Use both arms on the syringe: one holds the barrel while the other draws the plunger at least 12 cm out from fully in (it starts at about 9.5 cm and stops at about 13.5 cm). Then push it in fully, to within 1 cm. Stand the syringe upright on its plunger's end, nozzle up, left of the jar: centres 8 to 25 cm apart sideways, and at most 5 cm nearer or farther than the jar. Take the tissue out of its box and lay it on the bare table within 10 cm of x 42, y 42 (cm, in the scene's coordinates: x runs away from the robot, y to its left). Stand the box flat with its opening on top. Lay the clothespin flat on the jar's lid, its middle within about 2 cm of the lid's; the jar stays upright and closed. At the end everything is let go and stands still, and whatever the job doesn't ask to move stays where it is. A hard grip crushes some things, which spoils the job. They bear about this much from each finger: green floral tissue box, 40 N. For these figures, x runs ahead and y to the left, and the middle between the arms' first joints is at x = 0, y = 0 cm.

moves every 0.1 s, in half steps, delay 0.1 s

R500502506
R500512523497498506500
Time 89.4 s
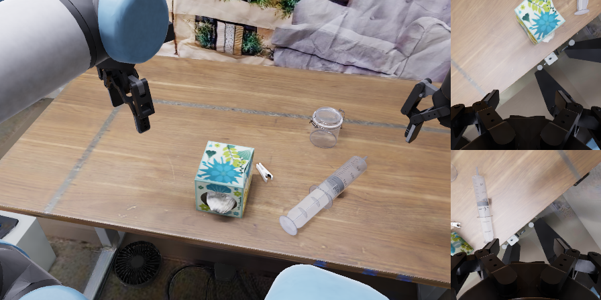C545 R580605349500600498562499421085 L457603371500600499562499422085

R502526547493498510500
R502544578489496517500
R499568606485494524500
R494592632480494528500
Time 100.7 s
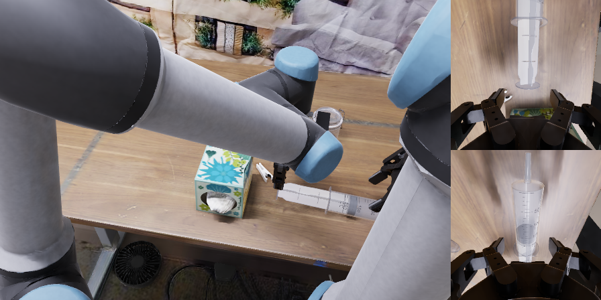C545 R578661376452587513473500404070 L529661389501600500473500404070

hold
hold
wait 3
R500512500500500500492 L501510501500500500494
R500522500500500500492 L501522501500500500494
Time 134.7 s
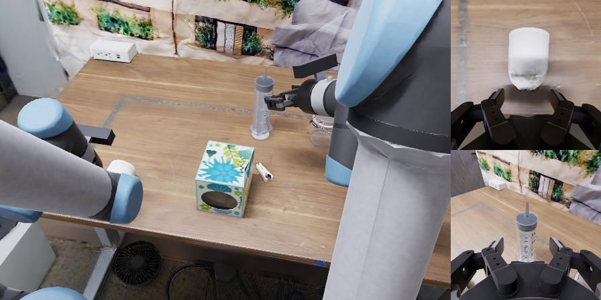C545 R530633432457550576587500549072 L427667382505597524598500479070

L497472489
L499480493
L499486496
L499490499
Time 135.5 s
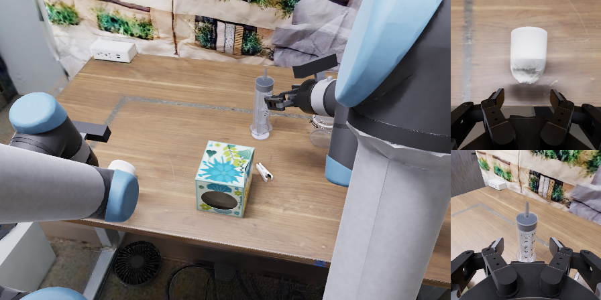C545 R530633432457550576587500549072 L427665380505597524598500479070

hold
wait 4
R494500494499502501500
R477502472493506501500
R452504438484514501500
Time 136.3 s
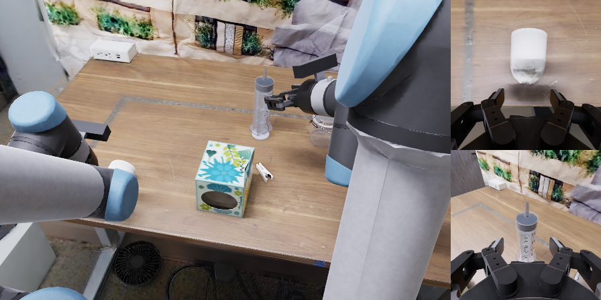C545 R530633431458550576587500549072 L427664381505597524598500479070

R429508396476524502500
R411514348469534500500
R408520305467544499500
R417524269466550497500
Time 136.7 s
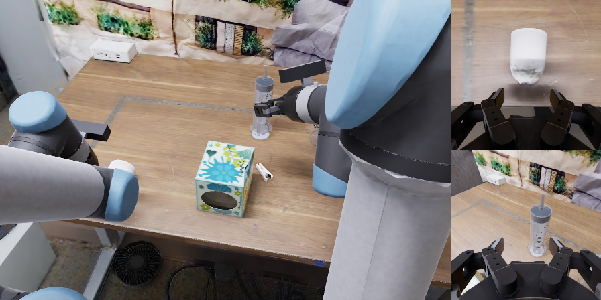C545 R521634418465557574592505539072 L427664381505597524598500479070

R436526243469554495500
R461522295477542494500
R482522294482542493500
R500522298489540492500
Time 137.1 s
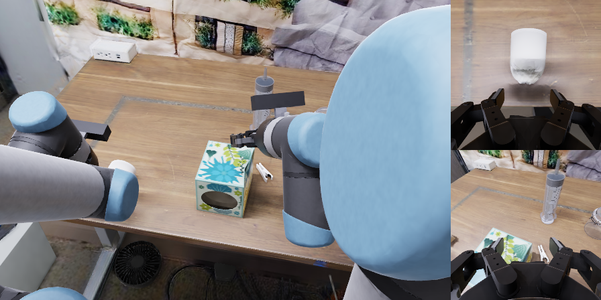C545 R513637388483567572598507517072 L427664381505597524598500479070

R514520301491540492500
R523518317496538493500
R526514357497530494500
R521510405499520496500
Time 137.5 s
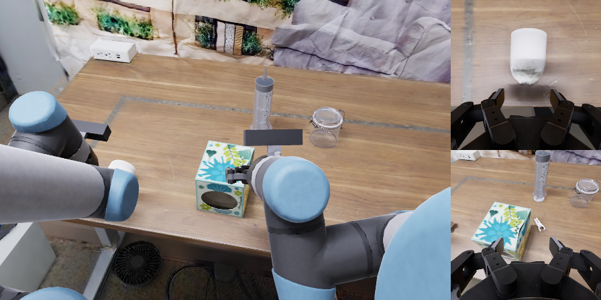C545 R515639367496569572600504502072 L427664381505597524598500479070

R514508443500512497500
R508506469
R504504484
R503504491
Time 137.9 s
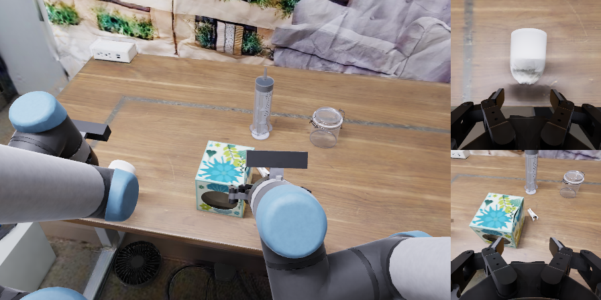C545 R516639362499569572600503498072 L427664381505597524598500479070

R501502496
hold
hold
R497504503
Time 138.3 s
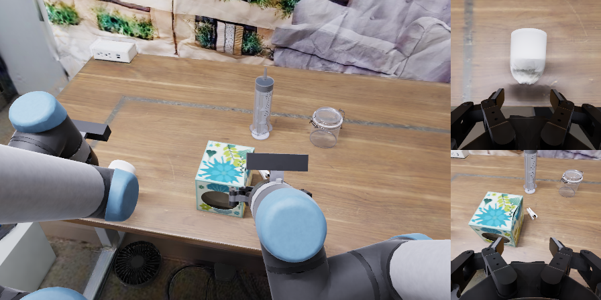C545 R516640361500569572600503498072 L427664381505597524598500479070

R489516511501506499500
R477532520501512496500
R462552530504520496500
R448570533508526494500
R435584529513528493500
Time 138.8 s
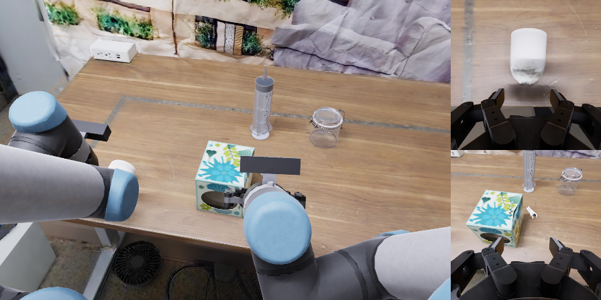C545 R514644363505569572600502492072 L427664381505597524598500479070

R431592522517528494500
R434588510518526496500
R445572505516520496500
R462550502511512497500
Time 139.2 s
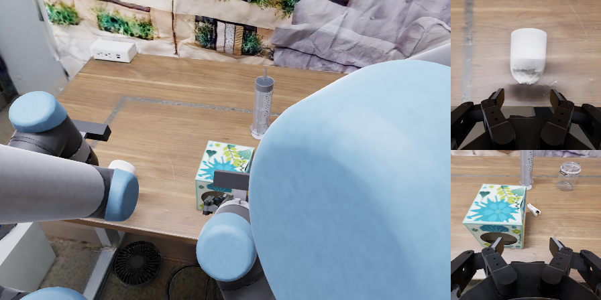C545 R505656365516563576598500480072 L427664381505597524598500479070

R476530502507508499500
R486516503
R493508504
R496504504
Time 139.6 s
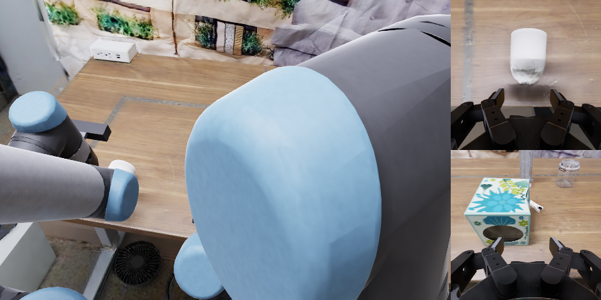C545 R504658365518562577597500477072 L427664381505597524598500479070

R496502504
R497500503
hold
hold
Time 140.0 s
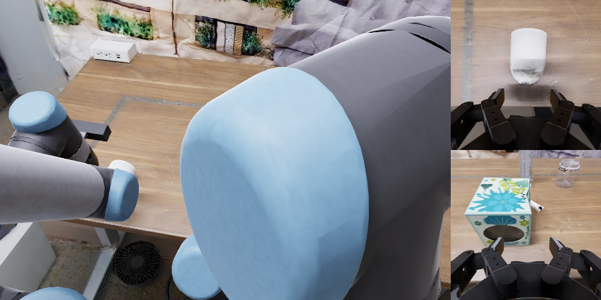C545 R503658365518561577597500477072 L427664381505597524598500479070

hold
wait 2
R503508508500498500472
R504514518500498500472
R507522527500500500472
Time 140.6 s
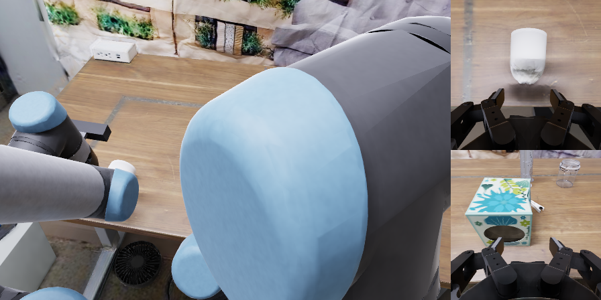C545 R503659366518561577597500477072 L427664381505597524598500479070

R509526534
R510528538500500500480
R512528540500500500495
R512530540
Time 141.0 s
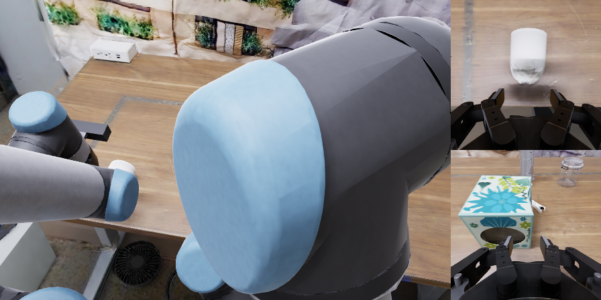C545 R504662370518562577597500477044 L427664381505597524598500479070

R512530540
R510524532
R509520528
R507516524
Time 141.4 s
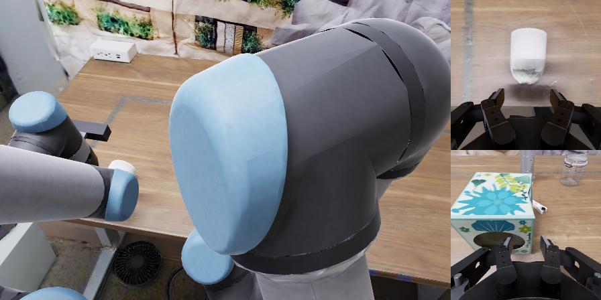C545 R505665374518562577597500478044 L427664381505597524598500479070

R506512520500500500460
R506510514500500500460
R504506510500500500460
R503504506
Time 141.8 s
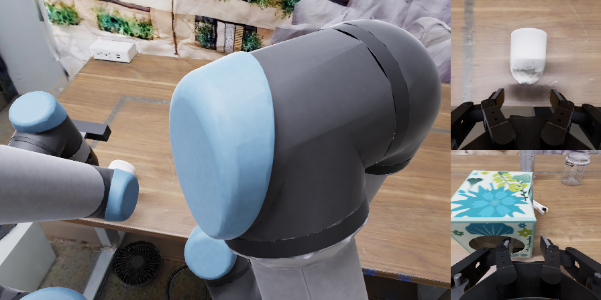C545 R505667376518562577597500478036 L427664381505597524598500479070

R501502504500500500464
R501502501500502500478
R501502501500502500479
R501502501500502500479
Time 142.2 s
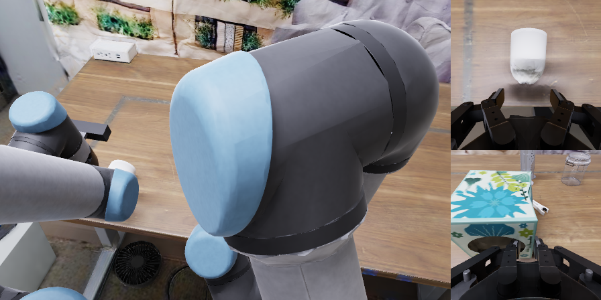C545 R506667376518562577597500477020 L427664381505597524598500479070

R500490500494500503490
R499478499489500503490
R497468497482500504490
R497458494479500504490
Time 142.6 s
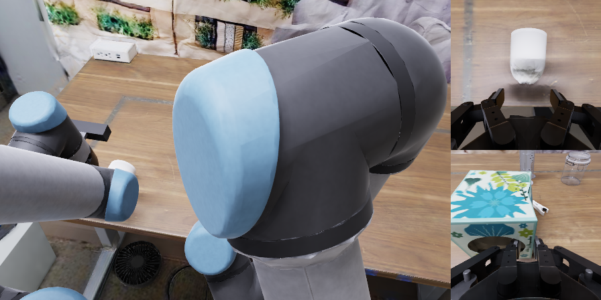C545 R505666377517564575597500477020 L427664381505597524598500479070

R496454493477500506490
R497456494480500506490
R494454494476500507490
R494454494470500507490
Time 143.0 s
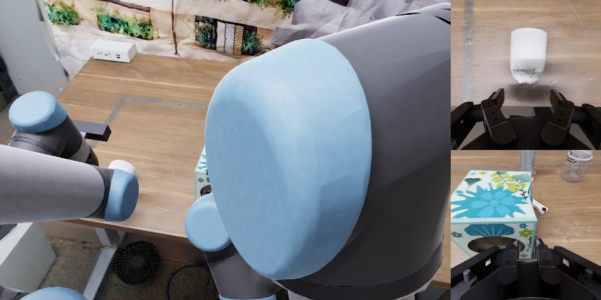C545 R505661376516571568597500477020 L427664381505597524598500479070

R493452496465500510490
R494460494472500509490
R493458496469500509490
R493456496466500509490
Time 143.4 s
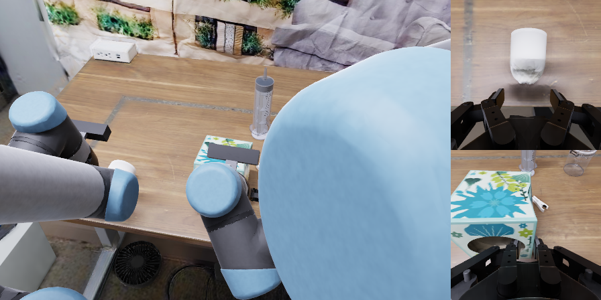C545 R504656375513581557597500477020 L427664381505597524598500479070

R494458497463500509490
R493454499458500512490
R493452499452500512490
R493458499459500510490
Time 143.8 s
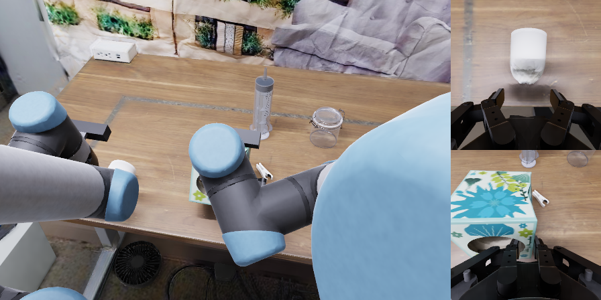C545 R503652375510590542597500477020 L427664381505597524598500479070

R492456500455500512490
R492456500451500513490
R492458503445500513490
R490460504441500514490
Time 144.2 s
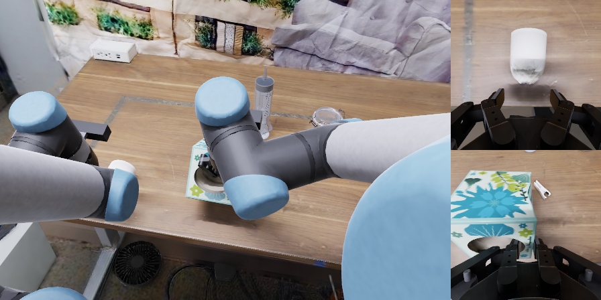C545 R502648375506597525597499478020 L427664381505597524598500479070

R490464507436500516490
R490470507436500516490
R490478510435500517490
R492484511435502517490
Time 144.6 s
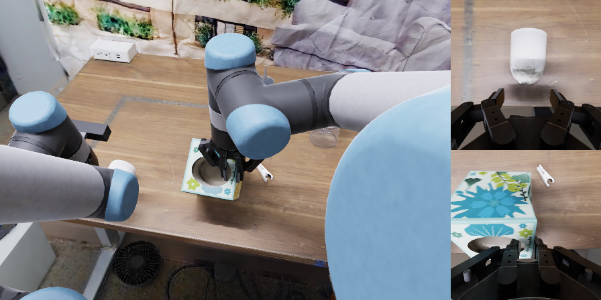C545 R501645376500600499597499478020 L427664381505597524598500479070

R492492511435502517490
R492498514434500516490
R493506516434500516490
R492512517434500516490
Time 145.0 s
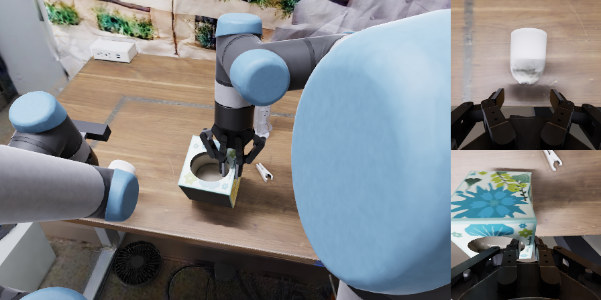C545 R500644378494596471597500477019 L427664381505597524598500479070

R493518518434500516490
R493524518436500516490
R494524514451500513490
R496522510466500509490
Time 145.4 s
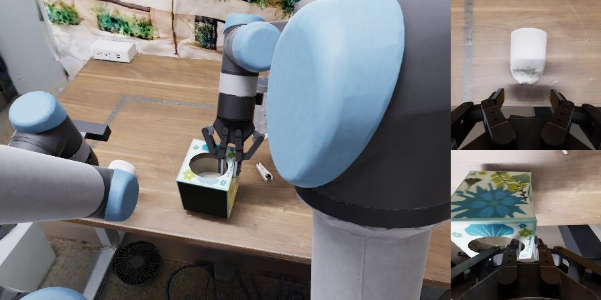C545 R499647380488584447597500478019 L427664381505597524598500479070

R497520506482500504490
R499518504492500503490
R499512501496500501523
R499508501499500501523
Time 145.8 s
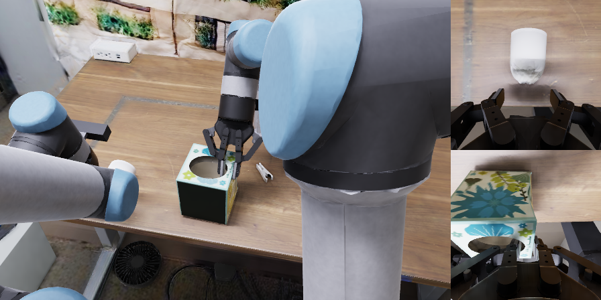C545 R499649381486579440597500478019 L427664381505597524598500479070

R499504501500500500523
R500502500500500500523
R500502500500500500521
R500500500500500500506
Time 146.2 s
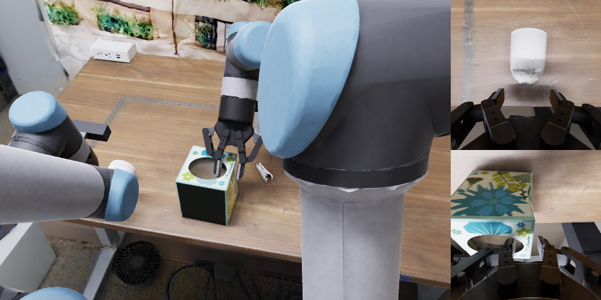C545 R499650381486579440597500478042 L427664381505597524598500479070

R501490507
R503482514
R504472521
R506466525
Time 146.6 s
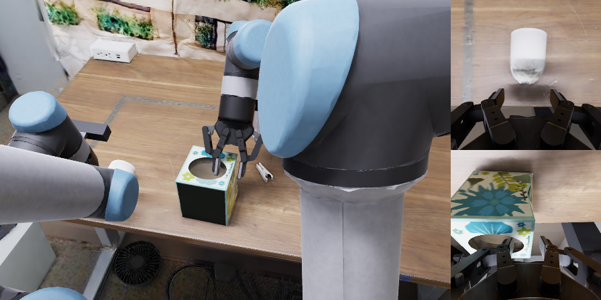C545 R499648382486579440597500477042 L427664381505597524598500479070

R507462527
R507460530
R507460530
R507462530
